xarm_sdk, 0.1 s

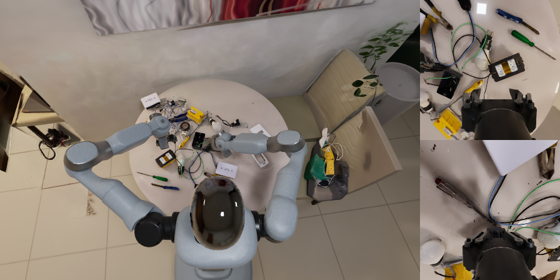R 530 44 29, 27 38 -88, -67 74 11, 13. L 490 250 170, 17 0 -99, -25 97 -4, 70. Camera -115 18 1378, 46 0 -89, -1 -100 0
right.set_servo_cartesian([529.5, 44.5, 28.9, 172.8, 27.1, -141.1])
right.set_gripper_position(110)
left.set_servo_cartesian([490.2, 250.2, 170.2, -177.5, 9.5, -164.9])
left.set_gripper_position(584)

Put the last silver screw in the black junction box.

right.set_servo_cartesian([531.1, 46.9, 24.6, 172.8, 27.1, -141.1])
left.set_servo_cartesian([490.3, 250.3, 170.1, -177.4, 9.5, -164.8])
left.set_gripper_position(587)
